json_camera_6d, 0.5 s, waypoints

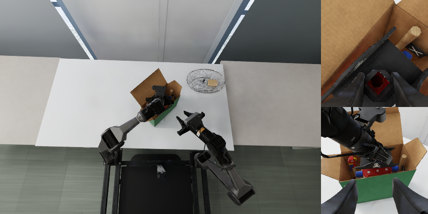R 112 46 766, -55 -50 67, 79 -57 23, 43. L 2 -53 932, 8 -22 97, 99 12 -5, 34. Camera 1108, 3 -32 -95
{"right": {"position": [0.112, 0.046, 0.766], "rotation": [-0.267, -0.654, -0.708, 0.791, -0.568, 0.226], "gripper": 0.043}, "left": {"position": [0.002, -0.053, 0.932], "rotation": [0.105, -0.968, -0.229, 0.991, 0.120, -0.052], "gripper": 0.034}}

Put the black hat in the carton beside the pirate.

{"right": {"position": [0.112, 0.045, 0.766], "rotation": [-0.267, -0.653, -0.709, 0.790, -0.569, 0.226], "gripper": 0.044}, "left": {"position": [0.000, -0.056, 0.945], "rotation": [0.100, -0.969, -0.225, 0.993, 0.112, -0.044], "gripper": 0.026}}
